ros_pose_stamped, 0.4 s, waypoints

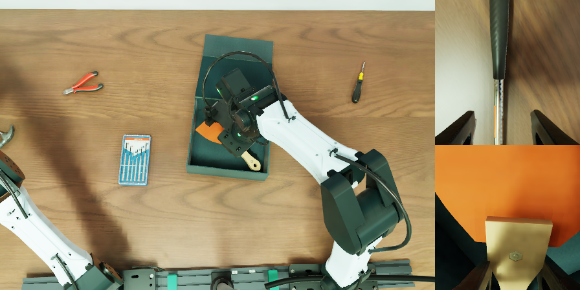R 323 -38 75, 1 14 -99, 71 -70 -9, 32. L 409 604 50, 10 16 -98, 86 -50 1, 42. Camera 44 40 912, 31 -4 -95, -3 -100 3
right_pose: {position: {x: 0.3233, y: -0.0380, z: 0.0746}, orientation: {x: -0.922, y: -0.381, z: -0.029, w: 0.061}}
right_gripper: {position: 0.0320}
left_pose: {position: {x: 0.4095, y: 0.6044, z: 0.0499}, orientation: {x: -0.863, y: -0.496, z: -0.086, w: 0.045}}
left_gripper: {position: 0.0418}

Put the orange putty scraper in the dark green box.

right_pose: {position: {x: 0.3257, y: -0.0375, z: 0.0213}, orientation: {x: -0.925, y: -0.370, z: 0.083, w: 0.021}}
right_gripper: {position: 0.0000}
left_pose: {position: {x: 0.4001, y: 0.5997, z: 0.0110}, orientation: {x: -0.864, y: -0.500, z: -0.057, w: 0.034}}
left_gripper: {position: 0.0416}
